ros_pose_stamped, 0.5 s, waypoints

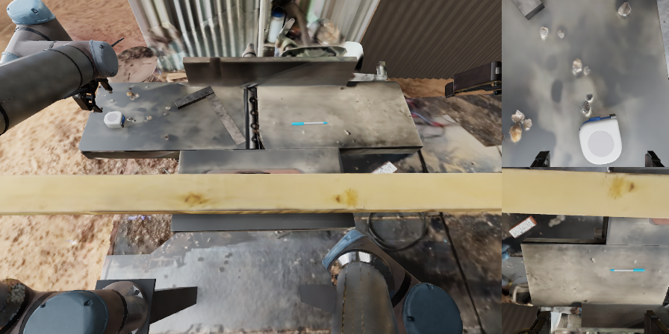R 377 -405 428, 48 2 -88, -2 100 1, 87. L 632 488 118, 5 2 -100, -99 15 -5, 88. Camera 69 6 752, 44 -2 -90, -2 -100 1
right_pose: {position: {x: 0.3767, y: -0.4054, z: 0.4280}, orientation: {x: -0.009, y: 0.968, z: 0.006, w: 0.249}}
right_gripper: {position: 0.0873}
left_pose: {position: {x: 0.6320, y: 0.4877, z: 0.1177}, orientation: {x: -0.650, y: 0.759, z: -0.010, w: 0.027}}
left_gripper: {position: 0.0876}

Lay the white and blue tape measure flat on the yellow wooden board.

left_pose: {position: {x: 0.6435, y: 0.5088, z: 0.0554}, orientation: {x: -0.716, y: 0.698, z: 0.001, w: 0.000}}
